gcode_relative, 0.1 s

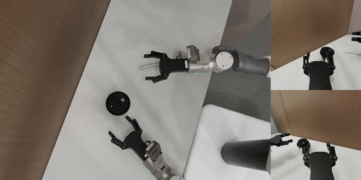R 558 -136 159, 93 36 3, 36 -93 4, 72. L 588 87 141, 88 -48 -2, -47 -85 -22, 72. Camera 517 133 1058, 6 -19 -98, -95 -30 0

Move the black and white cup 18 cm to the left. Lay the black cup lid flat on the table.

T1 G91 G1 X2.6 Y13.4 Z-6.0 A-0.9 B2.5 C2.0 S72.4
T2 G91 G1 X-1.3 Y-4.5 Z-13.9 A-0.1 B2.9 C-2.5 S72.4
